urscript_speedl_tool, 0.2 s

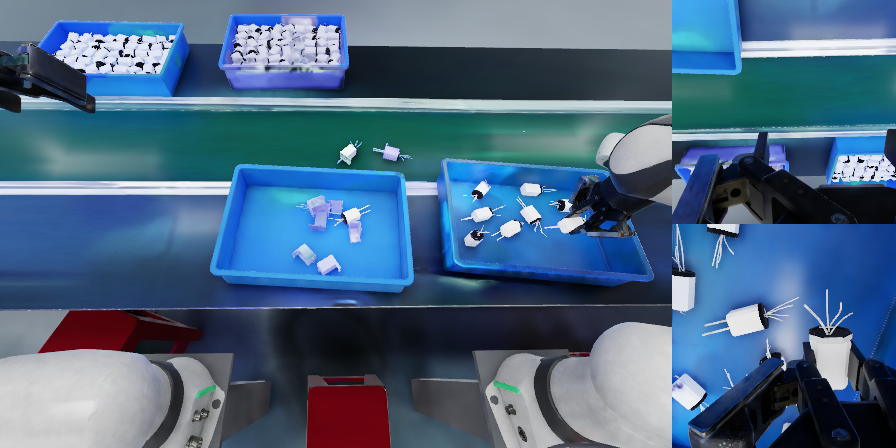R 518 543 286, 0 100 0, 14 0 -99, 27. L -351 269 305, -2 90 44, -100 -2 -2, 88. Camera 655, 2 89 46, 100 -2 0

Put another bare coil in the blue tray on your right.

speedl(in_tool([0.078, 0.004, 0.142, 0.00, -0.01, 0.08]), a=5) # right
rq_move(255) # right
speedl(in_tool([0.000, 0.000, 0.000, 0.00, 0.00, 0.00]), a=5) # left
rq_move(1) # left
